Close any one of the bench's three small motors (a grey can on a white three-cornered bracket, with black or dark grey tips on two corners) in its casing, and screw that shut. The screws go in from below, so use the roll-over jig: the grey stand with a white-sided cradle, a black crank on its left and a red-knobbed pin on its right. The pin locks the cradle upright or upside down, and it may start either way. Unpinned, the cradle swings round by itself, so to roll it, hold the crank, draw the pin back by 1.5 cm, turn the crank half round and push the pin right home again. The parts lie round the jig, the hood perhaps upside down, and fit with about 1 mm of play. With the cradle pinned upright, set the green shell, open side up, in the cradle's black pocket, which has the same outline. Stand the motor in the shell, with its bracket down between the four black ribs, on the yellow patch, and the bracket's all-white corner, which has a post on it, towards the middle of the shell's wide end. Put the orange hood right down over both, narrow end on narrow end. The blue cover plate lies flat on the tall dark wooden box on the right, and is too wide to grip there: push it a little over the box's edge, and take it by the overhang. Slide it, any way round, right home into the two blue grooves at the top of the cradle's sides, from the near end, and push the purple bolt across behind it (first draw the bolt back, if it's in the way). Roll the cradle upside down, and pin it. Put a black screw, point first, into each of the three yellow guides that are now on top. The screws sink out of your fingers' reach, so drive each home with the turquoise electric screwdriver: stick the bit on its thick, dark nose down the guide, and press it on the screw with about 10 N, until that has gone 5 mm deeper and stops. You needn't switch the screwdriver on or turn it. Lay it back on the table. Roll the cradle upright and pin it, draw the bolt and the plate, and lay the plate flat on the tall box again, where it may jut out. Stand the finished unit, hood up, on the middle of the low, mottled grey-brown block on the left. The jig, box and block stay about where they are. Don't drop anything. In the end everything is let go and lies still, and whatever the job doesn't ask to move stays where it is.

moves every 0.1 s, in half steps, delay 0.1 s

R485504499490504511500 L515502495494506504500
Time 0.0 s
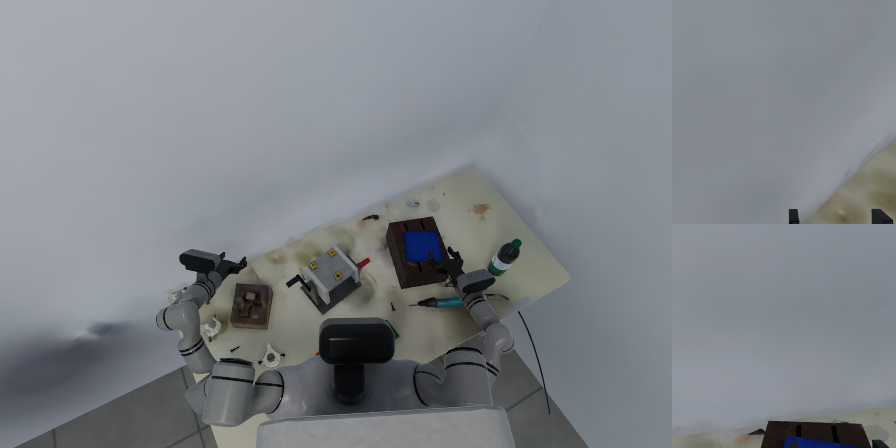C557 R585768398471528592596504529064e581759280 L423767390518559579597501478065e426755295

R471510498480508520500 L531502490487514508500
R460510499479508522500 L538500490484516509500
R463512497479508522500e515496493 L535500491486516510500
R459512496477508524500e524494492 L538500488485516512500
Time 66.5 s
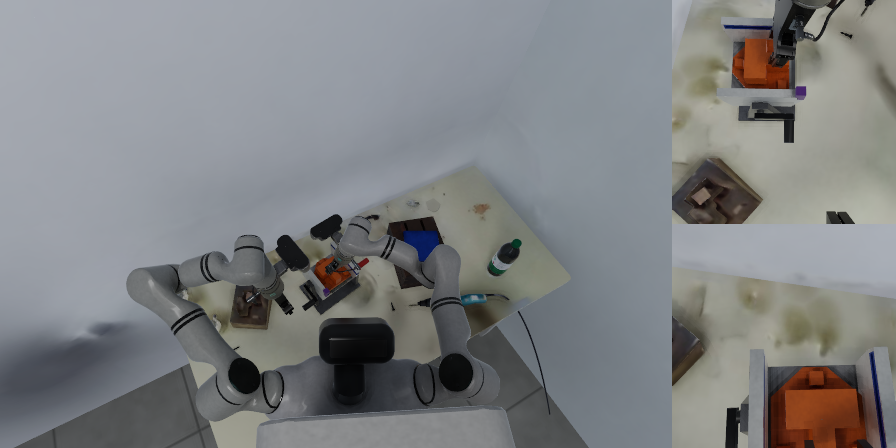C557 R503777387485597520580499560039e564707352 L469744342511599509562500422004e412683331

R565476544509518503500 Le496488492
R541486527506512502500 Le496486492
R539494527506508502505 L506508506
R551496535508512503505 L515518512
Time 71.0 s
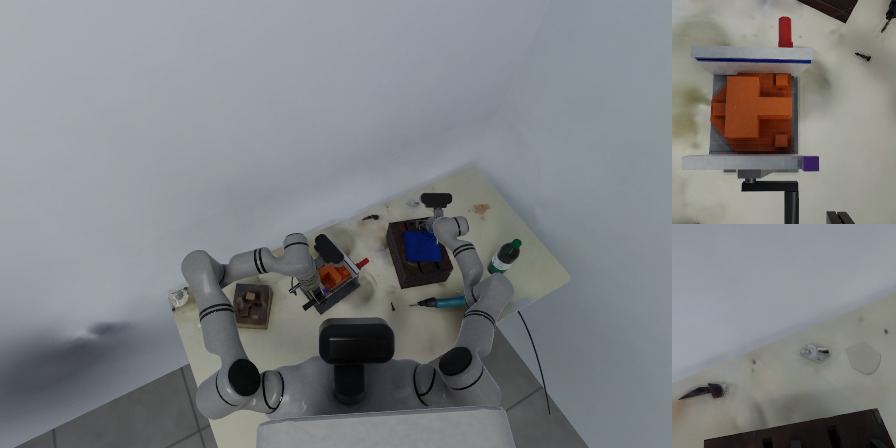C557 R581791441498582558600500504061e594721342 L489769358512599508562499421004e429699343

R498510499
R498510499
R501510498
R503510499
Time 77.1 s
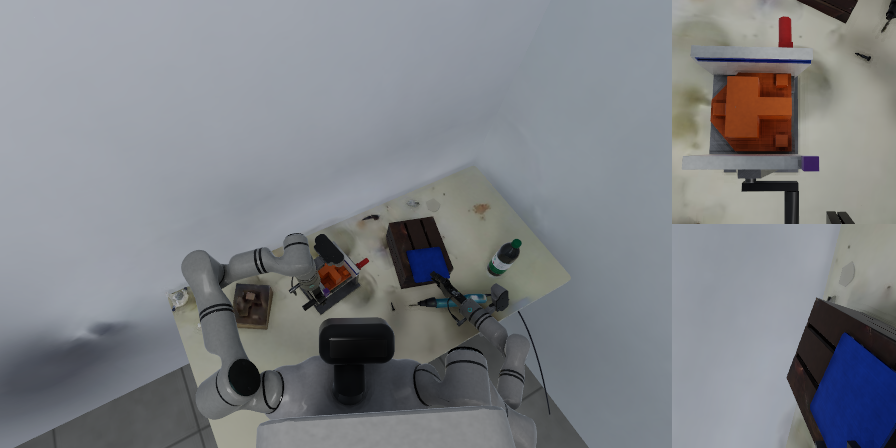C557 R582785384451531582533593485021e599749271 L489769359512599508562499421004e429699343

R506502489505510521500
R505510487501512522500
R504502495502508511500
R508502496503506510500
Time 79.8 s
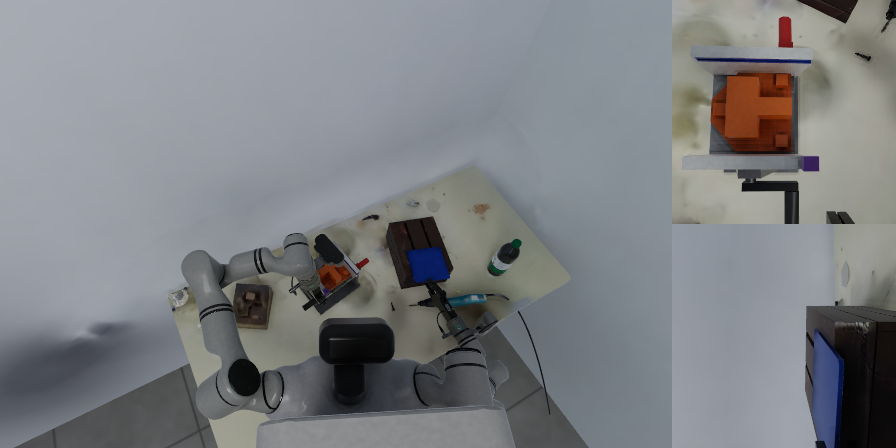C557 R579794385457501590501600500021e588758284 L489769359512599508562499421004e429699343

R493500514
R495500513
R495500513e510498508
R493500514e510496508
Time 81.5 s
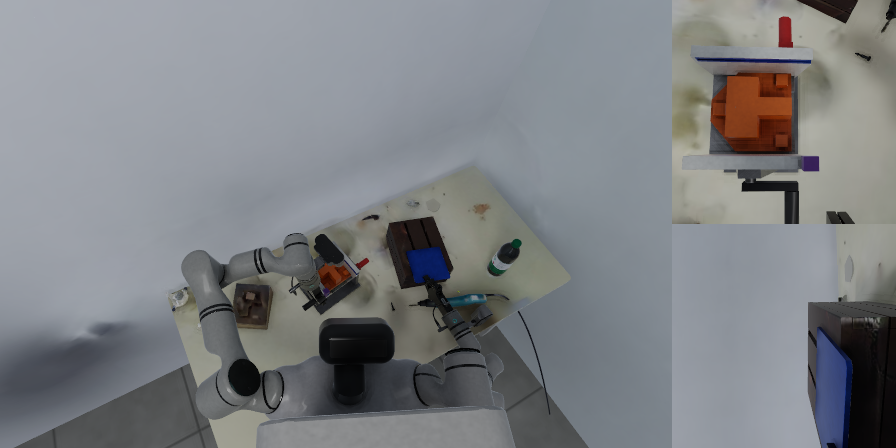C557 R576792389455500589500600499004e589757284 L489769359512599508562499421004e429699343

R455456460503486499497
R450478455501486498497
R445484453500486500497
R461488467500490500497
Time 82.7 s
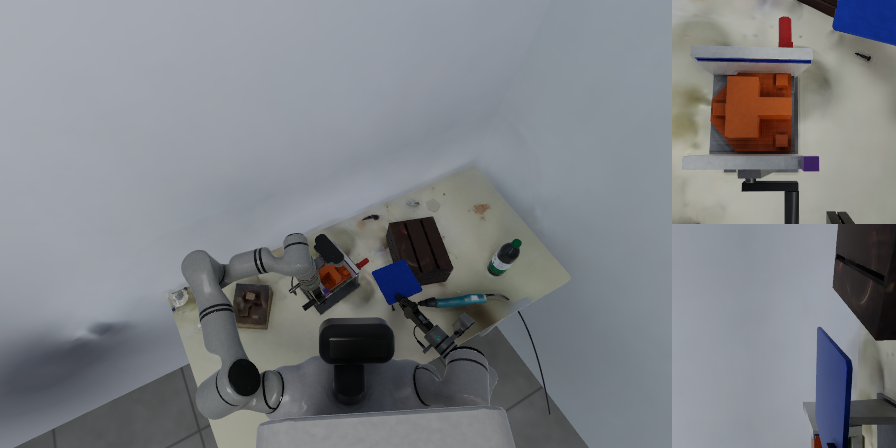C557 R547782364434499575500600502004e585753264 L489769359512599508562499421004e429699343

R460498469500492500497e505490480
R450496461502490501497e506486477
R447498453500488500497
R466498469500492500497
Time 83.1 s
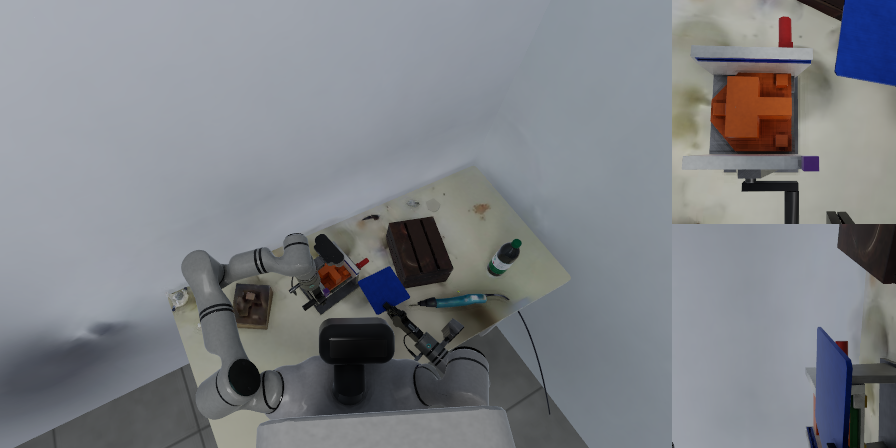C557 R537782357428498570499600502004e584752260 L489769359512599508562499421004e429699343

R465504468502490501497
R459508466502488501497
R454508467499486502497
R466504475500490500497e513496500
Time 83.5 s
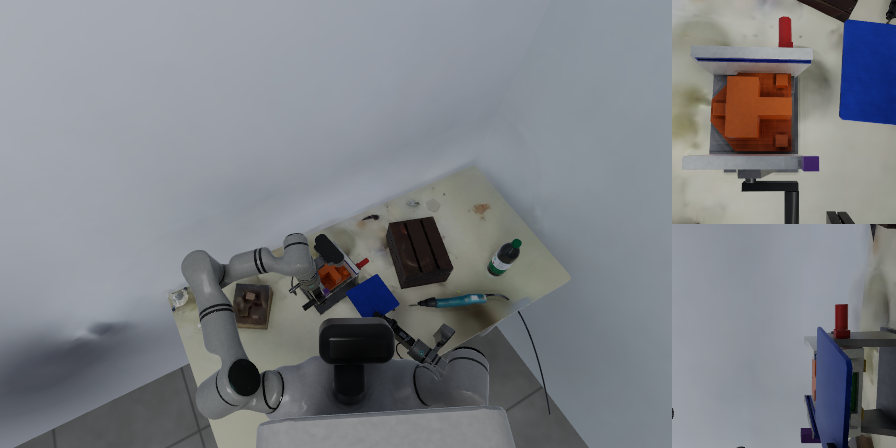C557 R530784350423498564499600502004e583751259 L489769359512599508562499421004e429699343

R471504479502492501497e515494499
R487502489
R487500500
R484498503500498500497
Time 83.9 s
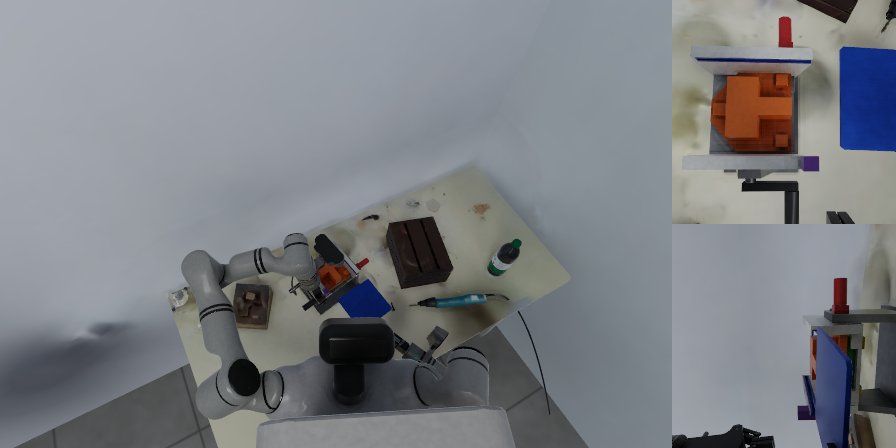C557 R525785348421498561499600502004e585751259 L489769359512599508562499421004e429699343

R482498504
R483498507502496501497
R483498507e512502513
R483498507e516500510
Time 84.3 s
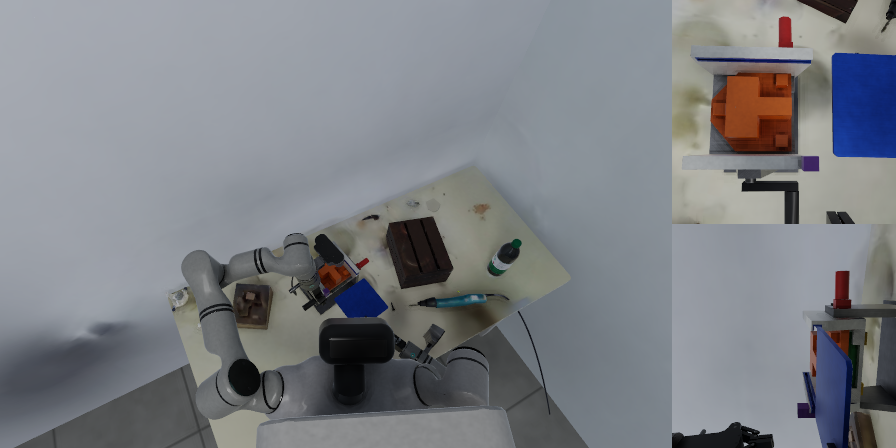C557 R522784348419497559499600503004e585752260 L489769359512599508562499421004e429699343

R490500505
R495498502
R497496501
R497496501
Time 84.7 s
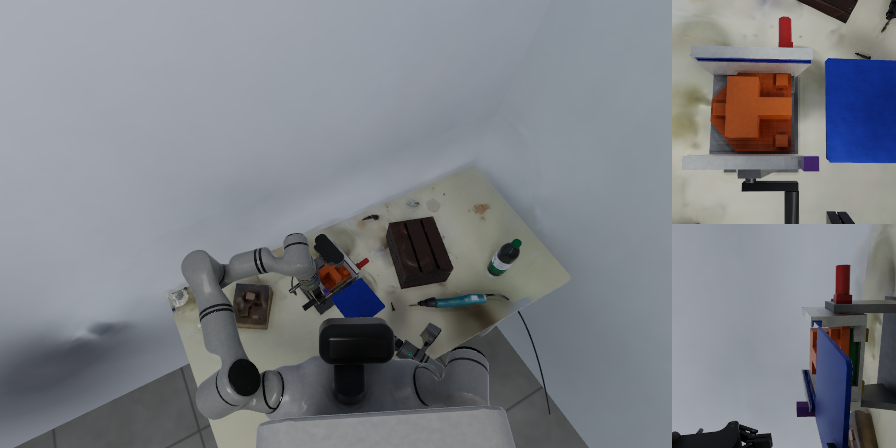C557 R521785349419497559499600503004e586752261 L489769359512599508562499421004e429699343

R497496501
R497496501
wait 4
R499502504
R497504508500498500497
R498504512
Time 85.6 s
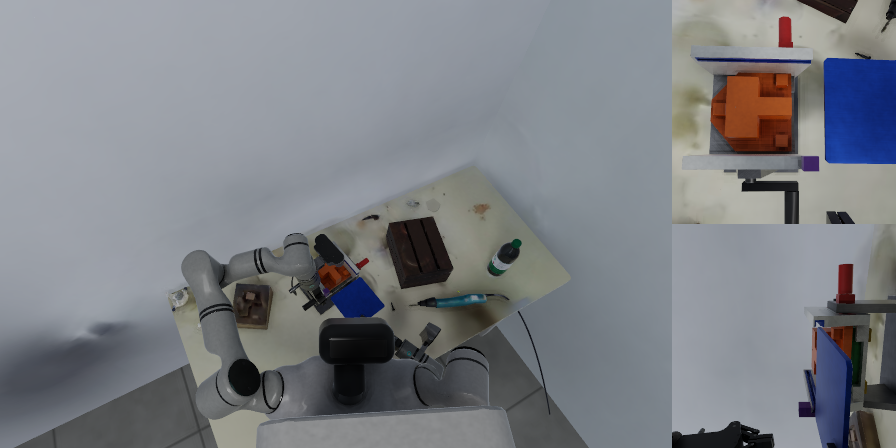C557 R521785349419497559498600503004e586752262 L489769359512599508562499421004e429699343

R500504513
R498504512
R493502513e513500511
R492500512e516498510
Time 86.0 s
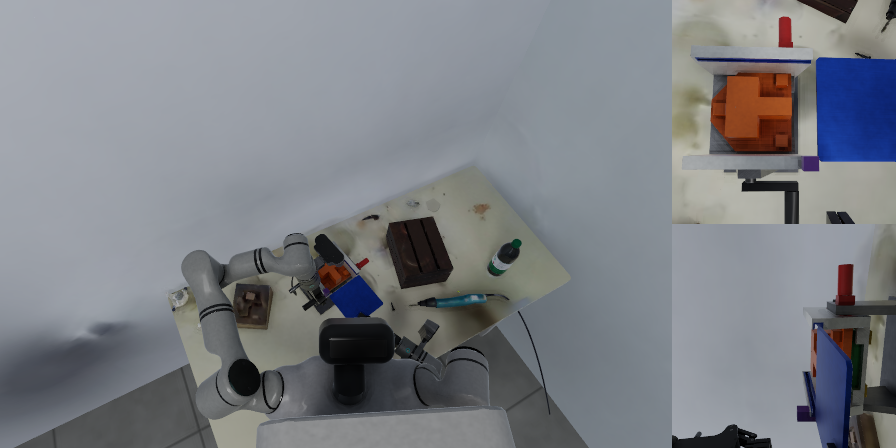C557 R519785352419496559498600503004e587753264 L489769359512599508562499421004e429699343

R495502509
R494500511
R492500510
R492500512
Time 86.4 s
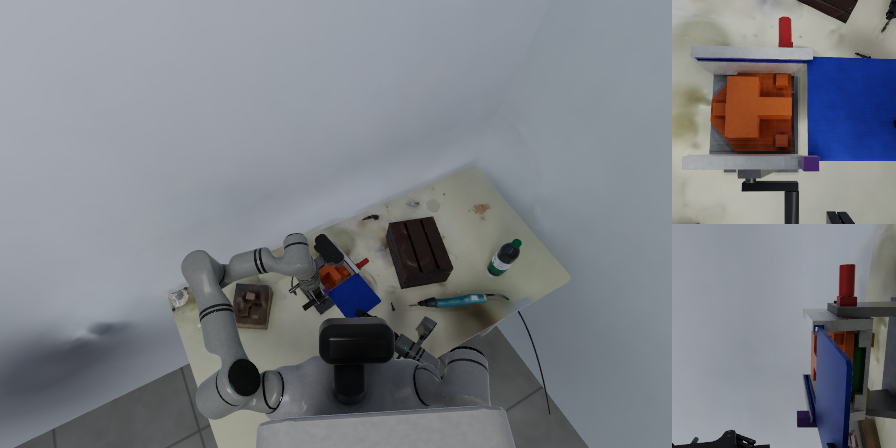C557 R518785354419497559498600503004e588753266 L489769359512599508562499421004e429699343

R492500512
R492502510
R492502510
R492502512e511500512
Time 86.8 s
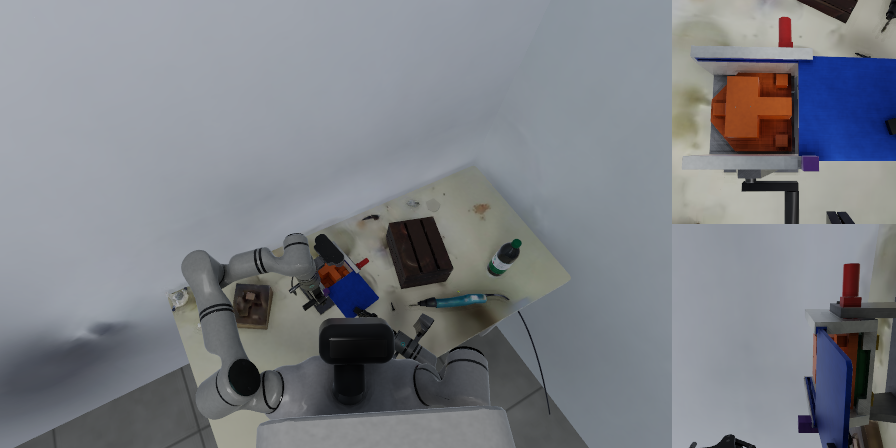C557 R517785356419497558498600503004e588754268 L489769359512599508562499421004e429699343

R492502510e514500514
R494502511
R492502510
R492500510
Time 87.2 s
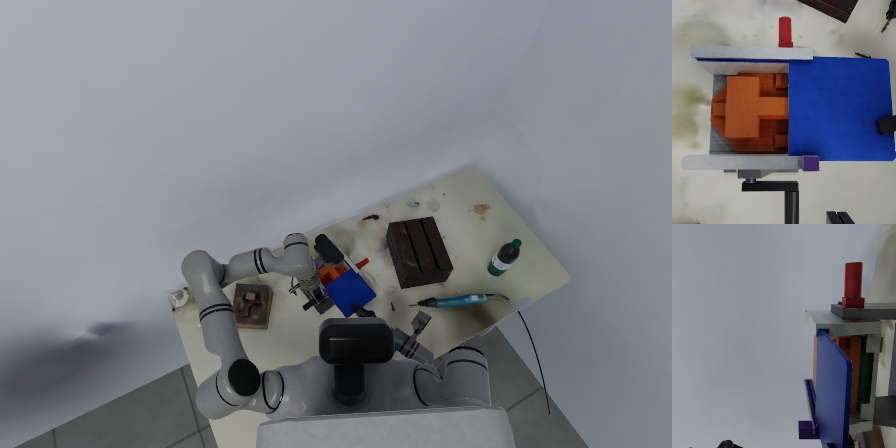C557 R515785358419497559498600503004e589754270 L489769359512599508562499421004e429699343

R492500510
R492500512
R492502510
R492502510498498499497
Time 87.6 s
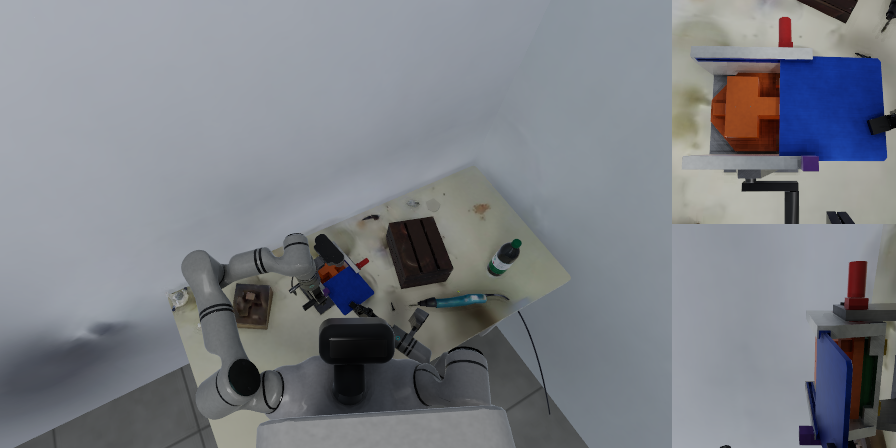C557 R513785360419497558498600503004e589755271 L489769359512599508562499421004e429699343

R492502512e512500515
R490502509
R494502511
R492502510
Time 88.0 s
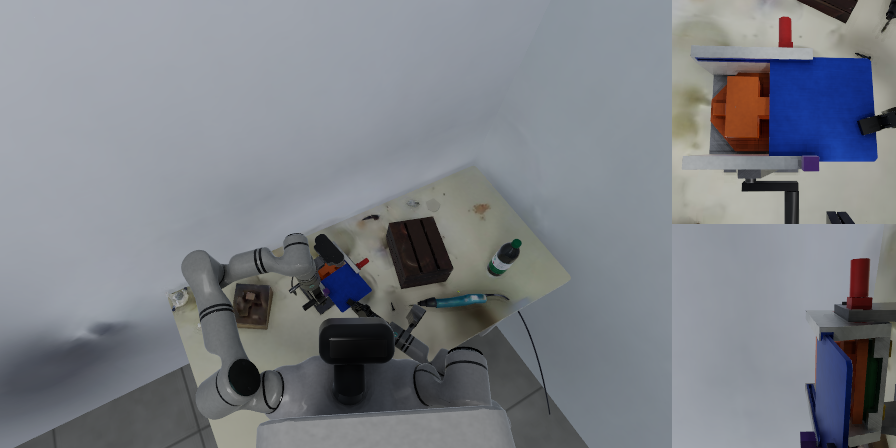C557 R511785363419497558498600503004e589755274 L489769359512599508562499421004e429699343

R492502510
R492502510
R492502512
R492500510
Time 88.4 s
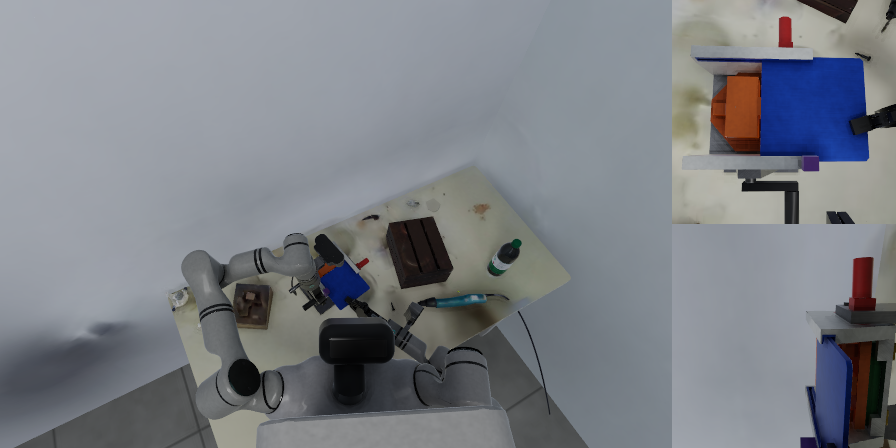C557 R509785365419497558498600502004e589756276 L489769359512599508562499421004e429699343

R492500510e510500514
R492502512e511500517
R494502511
R492502510499500497497
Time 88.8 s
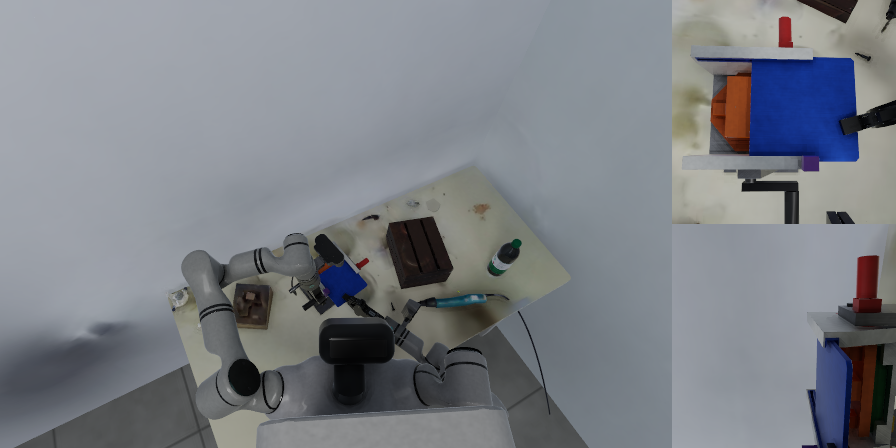C557 R508784367419497558498600502004e589756278 L489769359512599508562499421004e429699343

R492502510
R492502510
R492502510
R492502512
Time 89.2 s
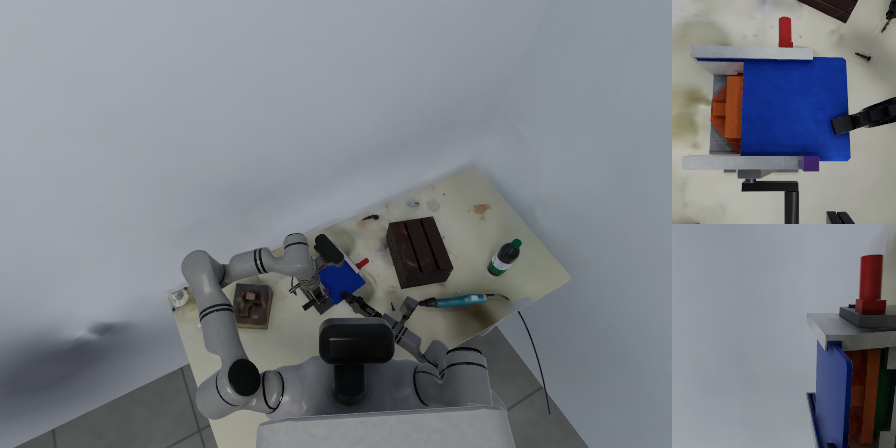C557 R506784369419498558499600502004e589757280 L489769359512599508562499421004e429699343

R492502512
R492502512
R492502512e507500517
R492502510e508498518
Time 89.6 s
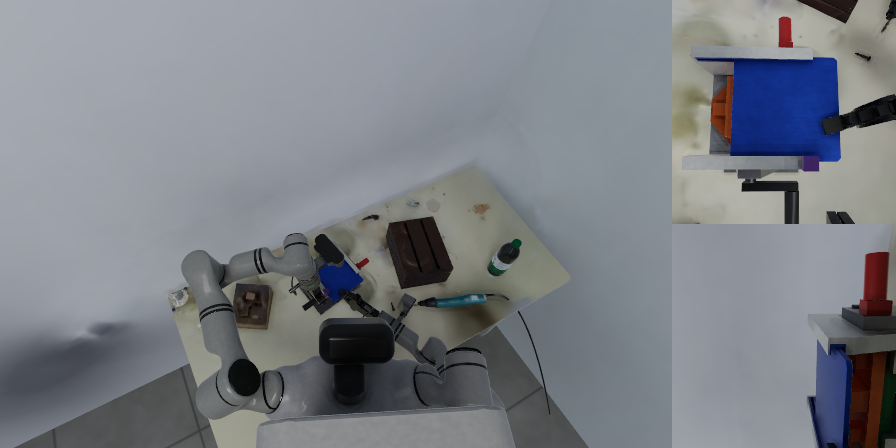C557 R504784371419498558499600502004e589757282 L489769359512599508562499421004e429699343

R495502509
R494502511
R494502511
R492502512
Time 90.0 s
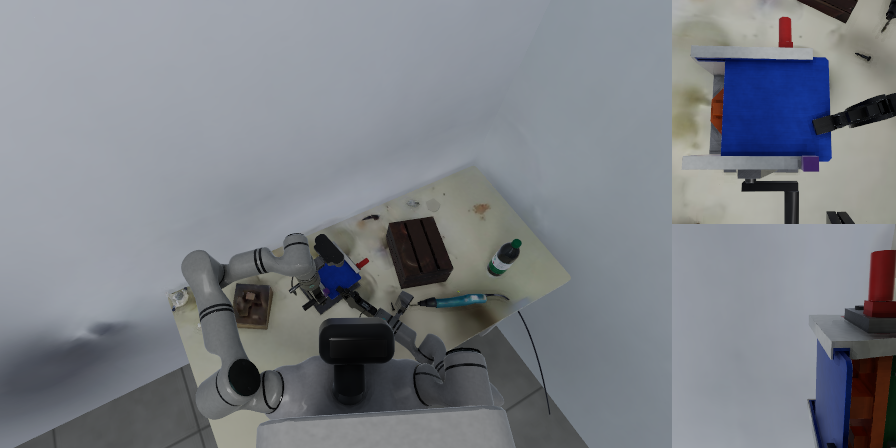C557 R503784373419498558499600502004e589757285 L489769359512599508562499421004e429699343

R492500512
R492500512
R492502510
R492502512
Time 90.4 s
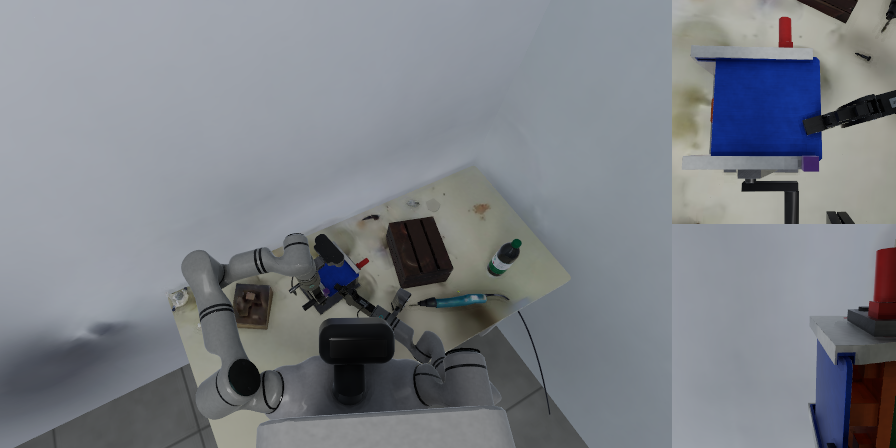C557 R501784375419498558499600502004e588758287 L489769359512599508562499421004e429699343

R492500512
R492500512e504498518
R492500512e506498519
R494502511
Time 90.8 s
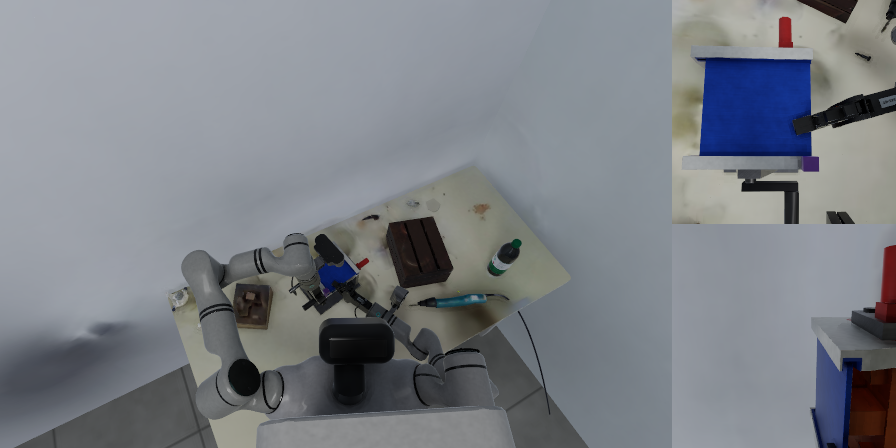C557 R499784377419498558499600502004e588758289 L489769359512599508562499421004e429699343

R495502509
R495502507
R495500507
R495500507
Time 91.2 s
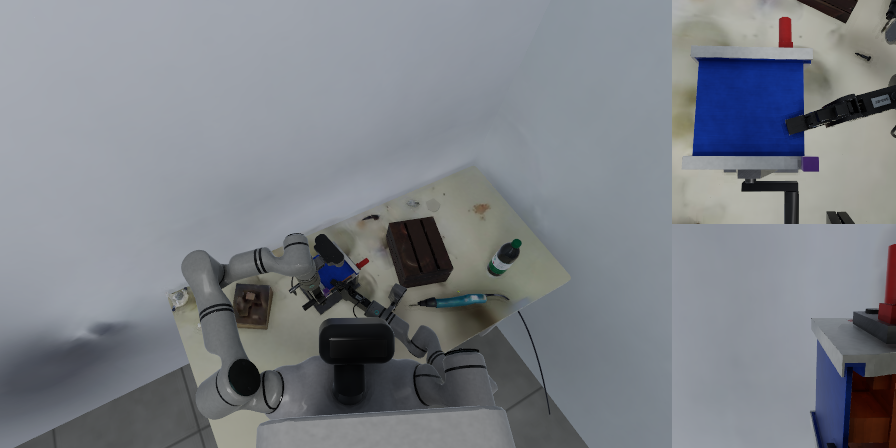C557 R498784379419498558499600502004e587758291 L489769359512599508562499421004e429699343

R498500506
R499500504
R500500500
hold
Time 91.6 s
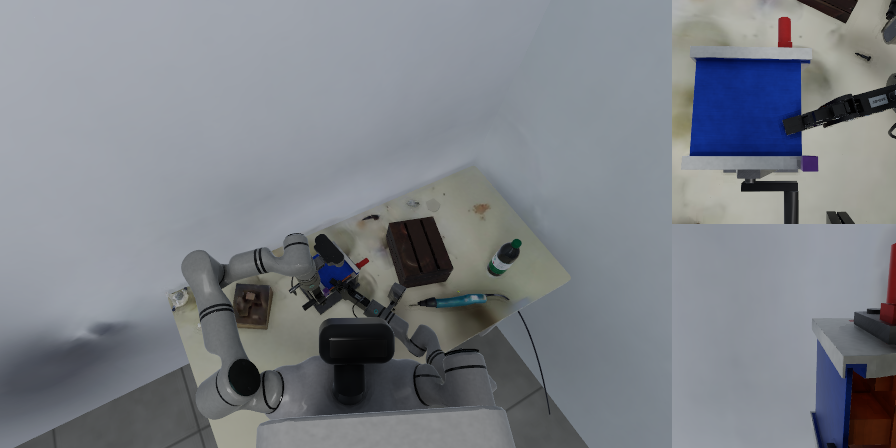C557 R498784379419498558499600502004e587758292 L489769359512599508562499422004e430699343

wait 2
R500500500500500500522 L505510510
R500500500500500500522 L510520520
R500502500500500500517 L513524524
L513524522
L509522516501500503500
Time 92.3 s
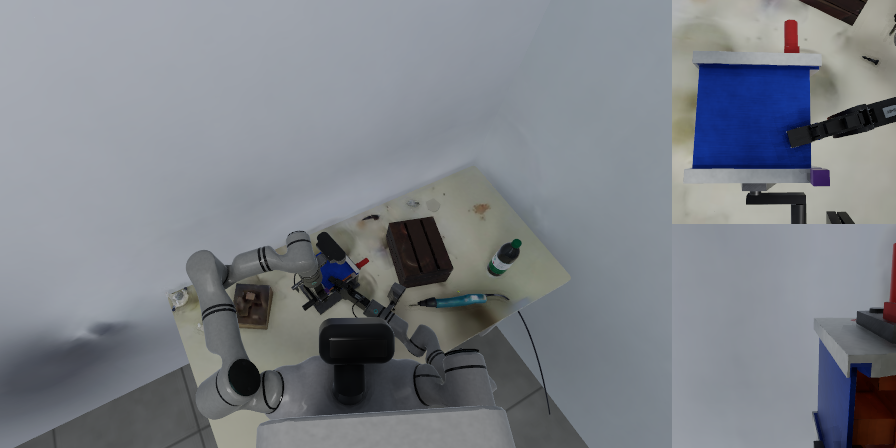C557 R498784379419498558499600502025e587758291 L491774364511599509562500422004e432701344

L507520509
R516502491e520494497 L505518504
R531502479e530490487 L502518501
R549502469 L500518500
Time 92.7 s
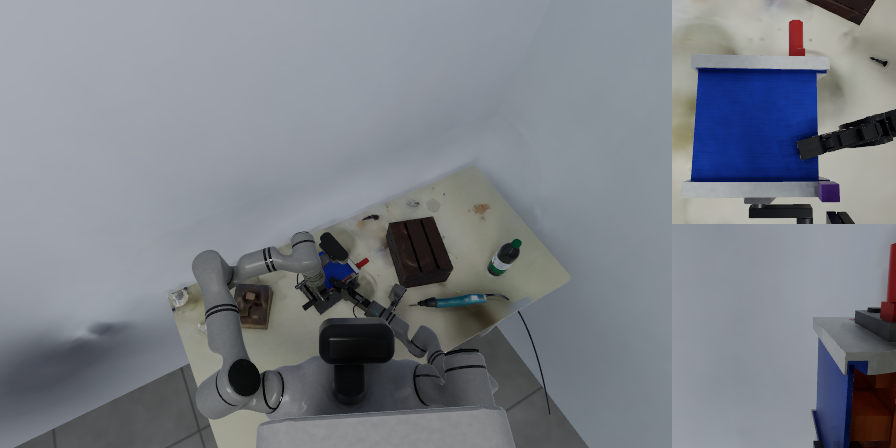C557 R500784377419498558499600502025e590757290 L492777365510599509562501422004e433703344

R559504459 L502518501
R539504474 L502510501
R538506482491506490500 L501510498
R546502478484510486500 L500514500
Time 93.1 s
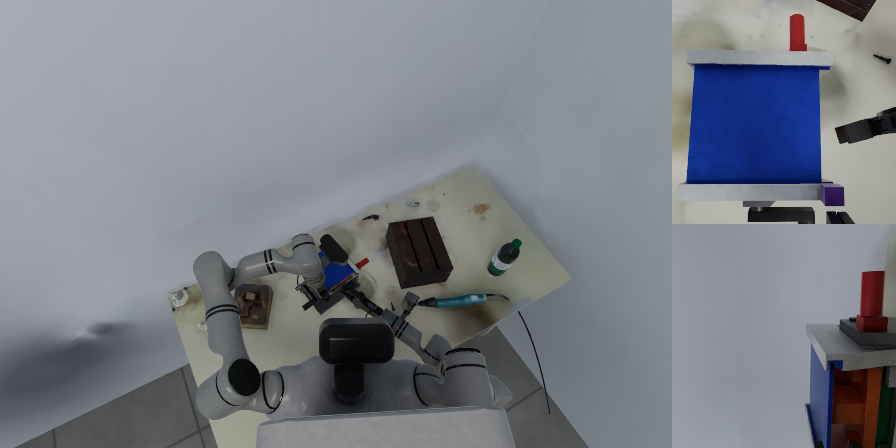C557 R509783371419500559500600500025e597753284 L492779365510599509562501422004e433704344

R560512494480514478508 L501518498
R557516512479516476508 L501518498
R555510530481516476511 L501512498
R557512544478514477507 L501504498
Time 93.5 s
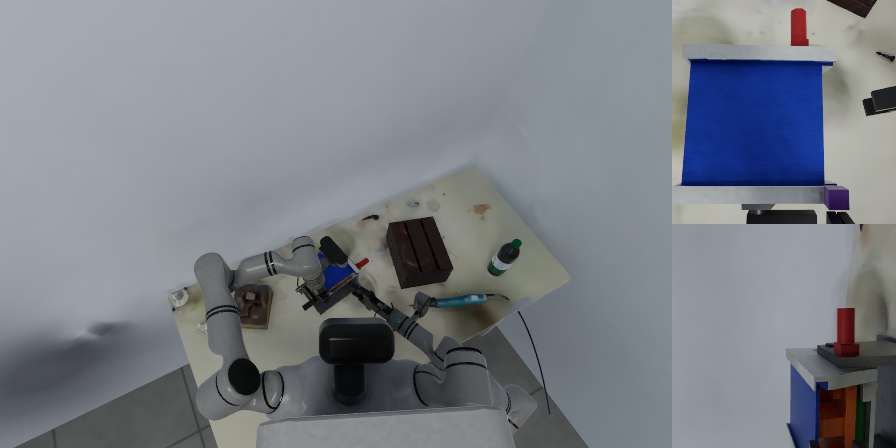C557 R520785373428521566514598484034e607746281 L491782365510599509562501422004e433706344

R535506532486508485500
R528504533490506486500
R530508540486510486500
R533502546488510485500
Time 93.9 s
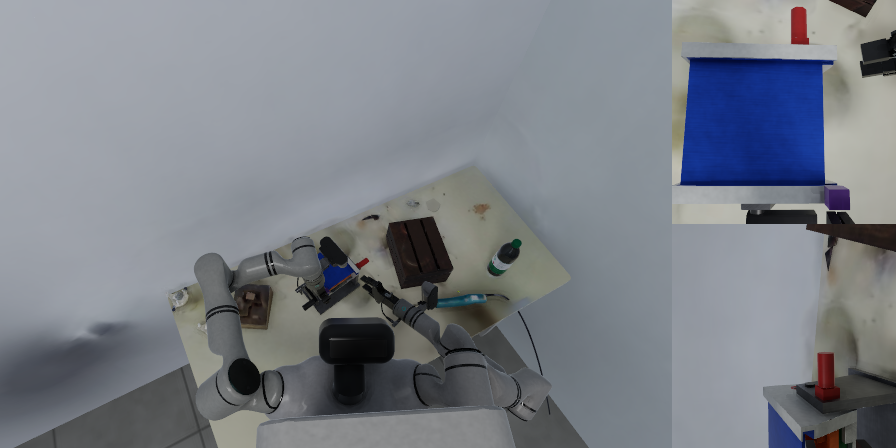C557 R528787382436536568523593473038e614739290 L491782365510599509562501422004e433706344

R521502535489506488500
R515502531491504490500
R510502525494504492500
R508502518496504494500
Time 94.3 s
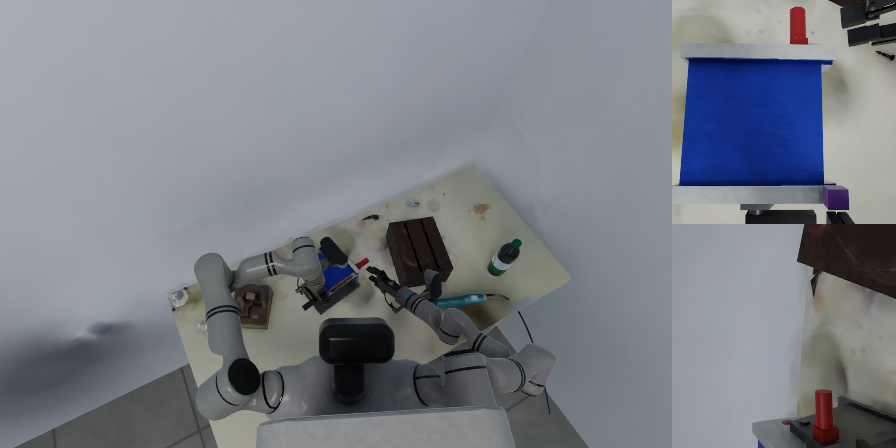C557 R531787389442544569528590466038e618734300 L492782365510599509562501422004e433706344

R506502513495502496500
R506500513495502496500
R506500513
R505502510497502497500
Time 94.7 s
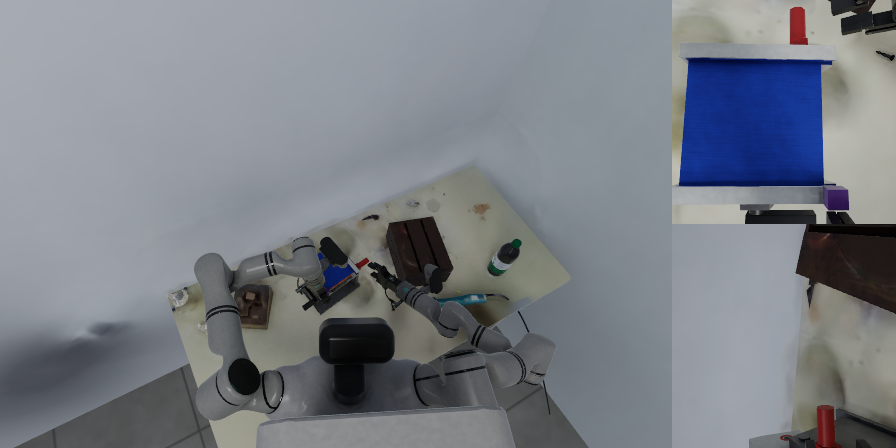C557 R532787392444547568530588463038e618731305 L492782365510599509562501422004e433706344

R507504511495502496500
R506502508
R503502503
R503504499
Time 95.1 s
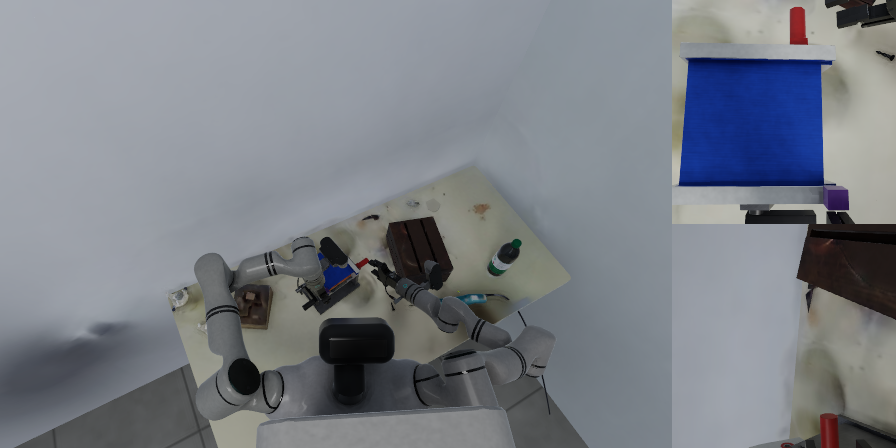C557 R533787394446549568531587462038e619729308 L492782365510599509562501422004e433706344

hold
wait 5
L505500504
L508500507
L508500507
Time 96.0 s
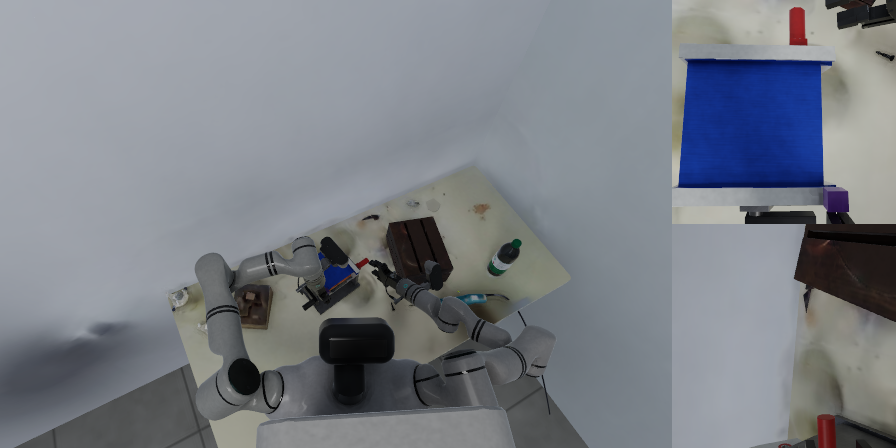C557 R533787393446550568531587461038e619729308 L492782365510599509562500422004e434706344

L508500507
L511500510
L510498508
L510498508
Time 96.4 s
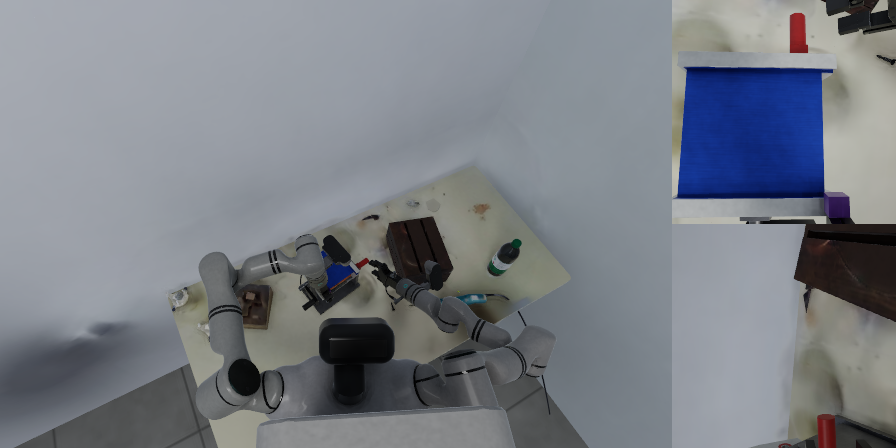C557 R533787393446550568531587461038e619729308 L494782366510599509562501422004e436706345

L511498510
L512498508
L507498505
L505498504
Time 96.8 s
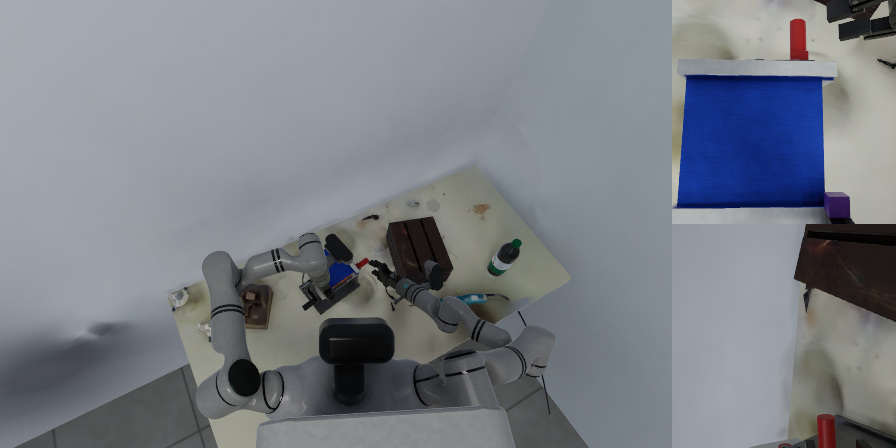C557 R533787393446550568531587461038e619729308 L495782367510599508562501422004e437706345

L505498504
L505498504
L505498504
L500500500
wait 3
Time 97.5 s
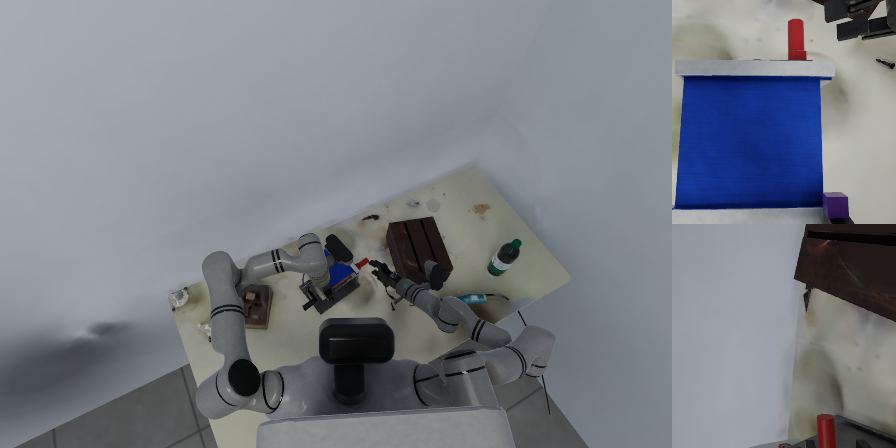C557 R533787393446550568531587461038e618729309 L495782367510599509562501421004e437705345

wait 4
R495506509 L497470497
R488512515 L494440494
R486512516 L489438494
R484510515500500500500 L466482488505500493535
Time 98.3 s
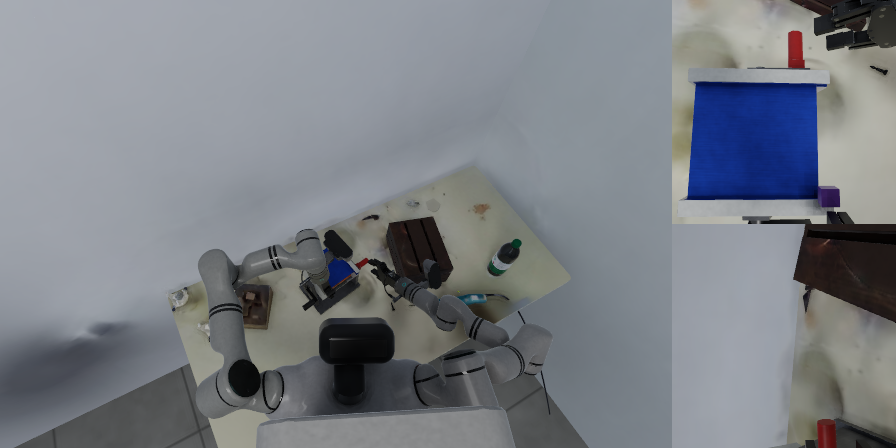C557 R532789396446550568531587461038e617731311 L494773366513599510562500421009e431703343

R486512516 L445518481512500485535
R487510512 L440528485508496488524
R488510511 L455542490507496492506
R488508509 L469554493507498492500
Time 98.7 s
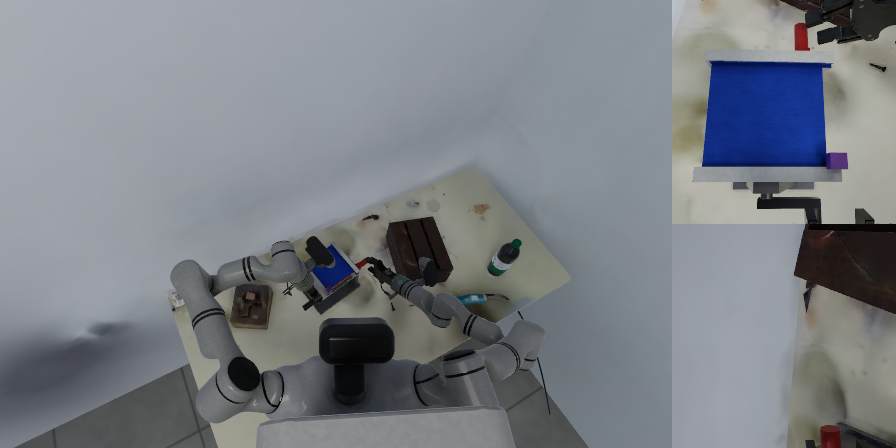C557 R530791399446550568531587461038e614732313 L485779364521596517562501422038e419708337

R491506507 L472558488505500493500
R494504506 L479540493
R491506507 L489534494
R490508509 L495532496e496530488
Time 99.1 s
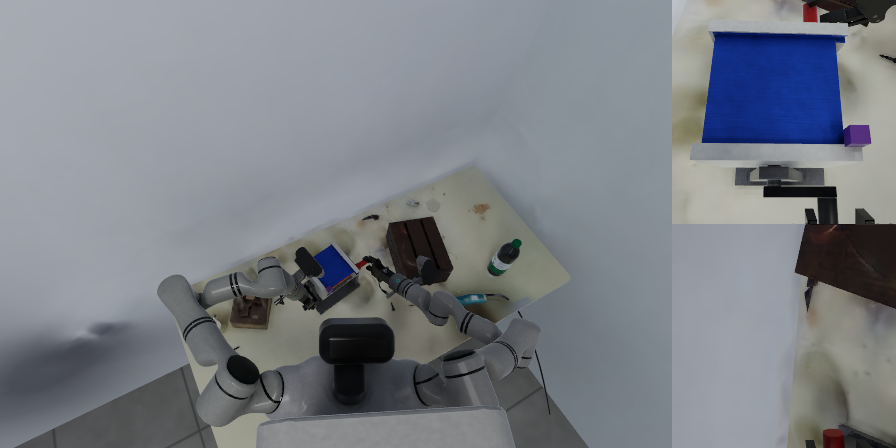C557 R529792400446550568531587461038e613733314 L482787363523595520562501422038e413713332

R489506507 L498532493e498530489
R492504504 L498522495
R494504504 L499518496
R495506507 L501516498
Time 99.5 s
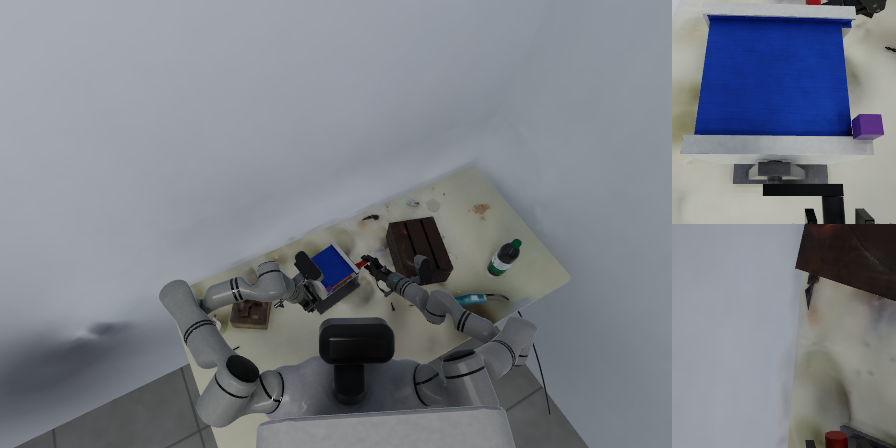C557 R527793402446550568531587461038e612734316 L482792363523595520562501422038e413717330

R494506504 L499518496
R492504504 L499516496
R494504504 L499516496
R494504504 L499516496
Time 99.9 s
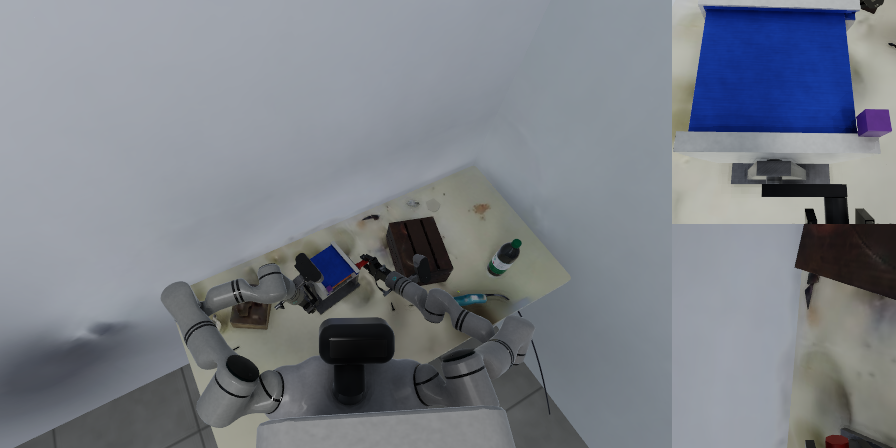C557 R527794402446550568531587461038e611735316 L482794363523595520562501422038e413719330

R495504502 L499512496
R496502501 L499508496
L499504497
L499504497
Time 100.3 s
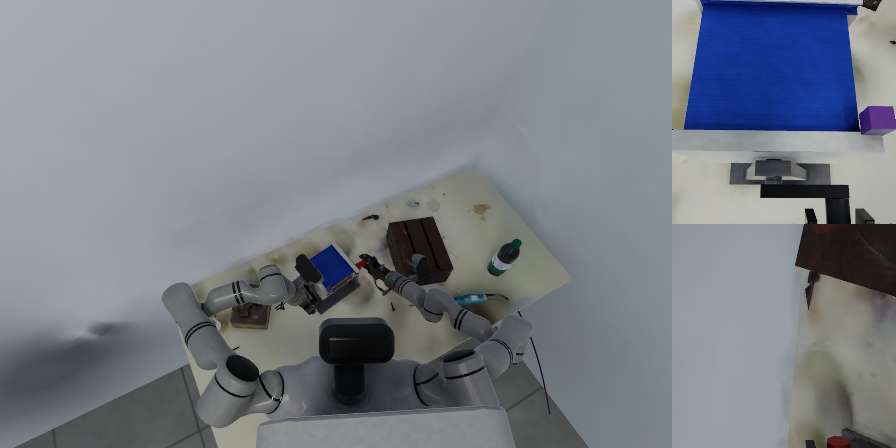C557 R526794403446550568531587461038e610735317 L482795363523595519562501422038e413719329

L499502497
L499502496
L499502496
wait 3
R500500500498500499463 L500500500501500498462
R500500500498500499463 L500500500501500498462
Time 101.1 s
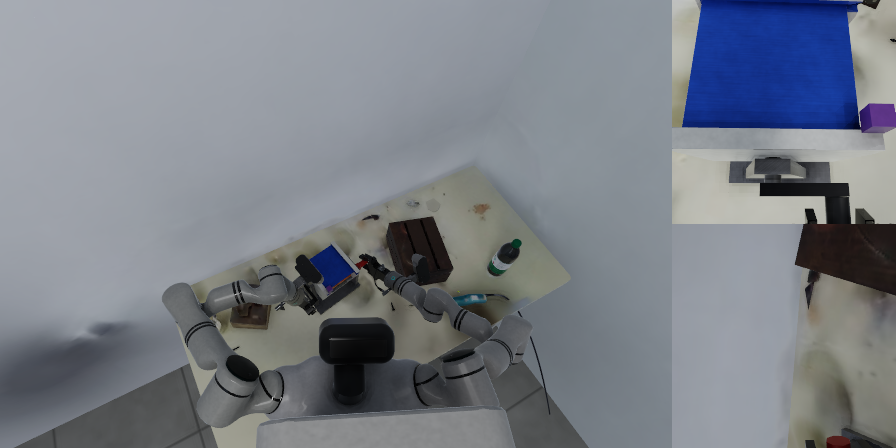C557 R526795403446550568531586461022e610735317 L482796362524595519562500422022e413720329

R504498501500502500476 L499500502500500500475
R502498501500502500483 L499498502500500500483
R500498500500500500483 L499498502500500500483
R500498500500500500483 L499500502500500500483
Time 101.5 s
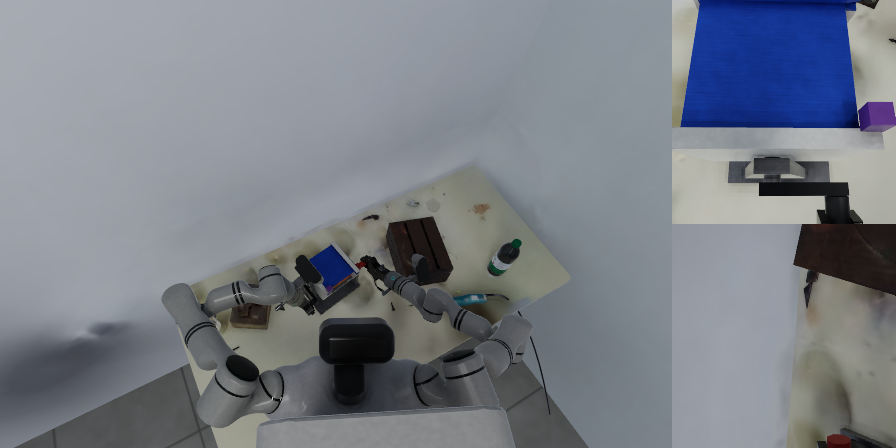C557 R526794403447550568531586460019e610735317 L482796362524595519562500422018e413720329

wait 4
R506500506
R513500511
R520500516
R523498519
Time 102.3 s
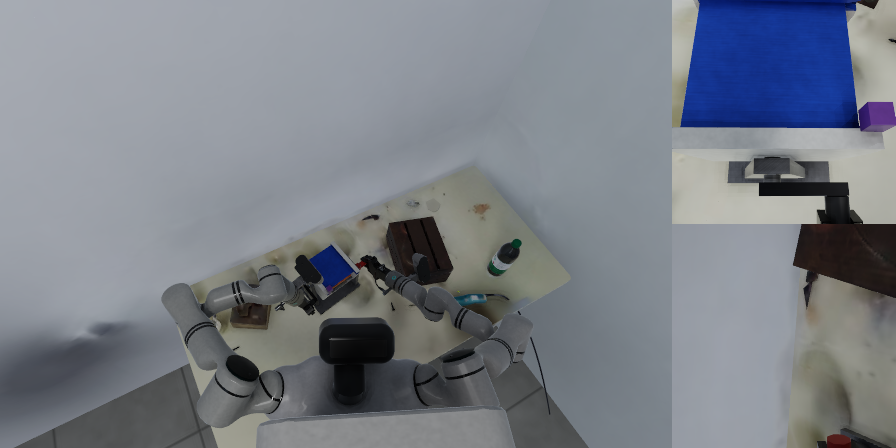C557 R528794404446550568531586460019e611734318 L482796362524595519562500422018e413720329

R513500511
R506500506
L500490500
L499480502
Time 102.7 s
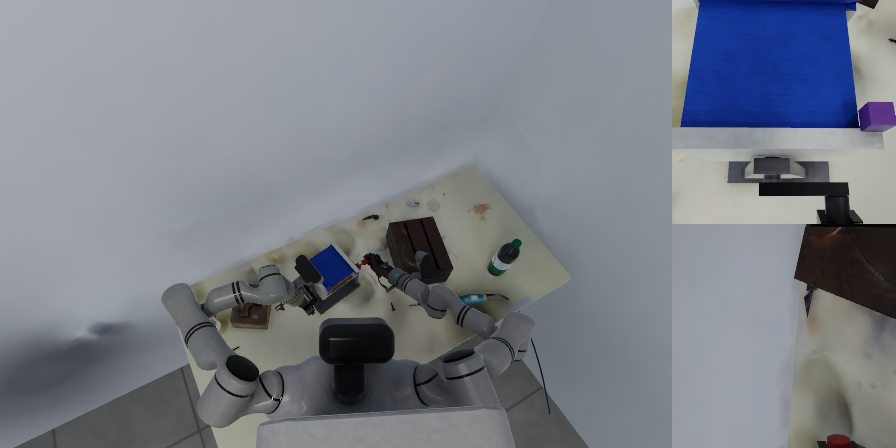C557 R529794405446550568531586460019e611733318 L482795362524595519562500422018e413719329

L497472503
L496470505
L492466512
L488464515
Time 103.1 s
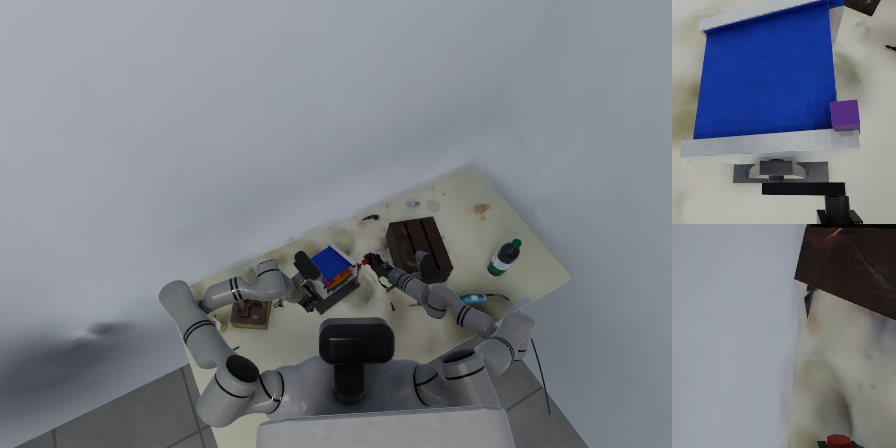C557 R529794405446550568531586460019e611733318 L481789364524595519562500422018e412716330

L481466523
L477468528
L470474536
L466482543
